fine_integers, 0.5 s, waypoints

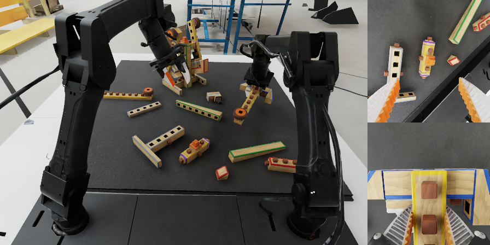R 552 -307 110, 37 -22 -90, -53 -85 -1, 31. L 363 32 249, -13 -46 -88, -52 -72 46, 63. Camera -218 11 557, 77 0 -64, 1 -100 1
55184,-30697,11012,28418,-8274,6479,3125,36297,3189,24910,25238,-7641,106,6336

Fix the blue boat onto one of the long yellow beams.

53952,-30778,7655,28625,-8065,5155,1993,36280,3202,24933,25238,-7642,108,6394
